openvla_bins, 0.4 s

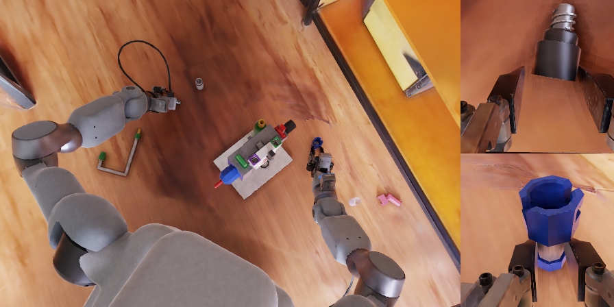R 315 -31 1442, 1 -74 67, 100 0 -1, 21. L -238 -208 1476, 21 -19 96, -13 97 22, 41. Camera 1427, 0 -21 -98

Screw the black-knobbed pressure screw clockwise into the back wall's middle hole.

128 128 128 128 128 128 0 127 129 127 179 132 141 104
